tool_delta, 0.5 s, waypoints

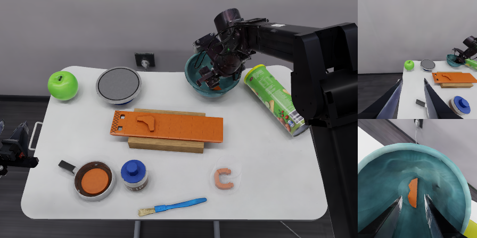R 95 671 552, -21 94 28, 81 1 58, 47. L -313 480 285, 14 22 96, 99 -6 -13, 41. Camera 708, -1 85 53, 100 1 0

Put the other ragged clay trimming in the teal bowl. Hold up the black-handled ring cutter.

R505500492500501499501 L477500506490468533499
